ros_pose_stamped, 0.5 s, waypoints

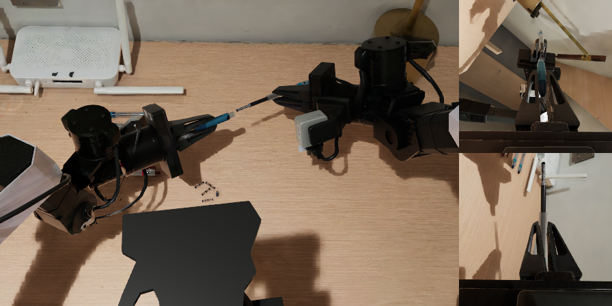R 413 -145 162, 48 76 -43, 54 13 83, 8. L 376 -27 164, 35 -93 -9, 64 17 74, 10. Camera -11 7 851, 44 -8 -90, -13 -99 3
right_pose: {position: {x: 0.4135, y: -0.1454, z: 0.1620}, orientation: {x: 0.395, y: 0.749, z: 0.530, w: 0.044}}
right_gripper: {position: 0.0082}
left_pose: {position: {x: 0.3756, y: -0.0270, z: 0.1636}, orientation: {x: 0.631, y: 0.381, z: -0.123, w: 0.664}}
left_gripper: {position: 0.0102}

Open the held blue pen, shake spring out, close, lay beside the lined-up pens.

right_pose: {position: {x: 0.3851, y: -0.1199, z: 0.0974}, orientation: {x: 0.395, y: 0.765, z: 0.506, w: 0.057}}
right_gripper: {position: 0.0000}
left_pose: {position: {x: 0.3677, y: -0.0072, z: 0.1659}, orientation: {x: 0.681, y: 0.282, z: -0.020, w: 0.675}}
left_gripper: {position: 0.0000}
